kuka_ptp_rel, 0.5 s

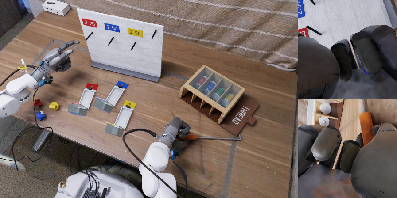R joints -64 -50 -24 -111 -108 -1 38, 509 -347 8, 30 -64 -70, -94 -31 -12, 19, tips -12 -153 232, -9 -175 232, 4 -138 136, 28 -137 128, 37 -151 114. L joints 46 30 22 -73 -40 -16 -4, 664 208 173, 40 -90 16, 84 29 -47, 95, tips -67 117 222, -70 226 219, -24 140 125, -1 144 121, 16 150 113. Camera 84 -330 901, 52 18 -84, 33 -94 0

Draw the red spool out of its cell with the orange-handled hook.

R: PTP_REL {A1 -0.59, A2 -3.07, A3 2.42, A4 -5.23, A5 2.91, A6 2.94, A7 2.59}
R: GRIP(0.0)
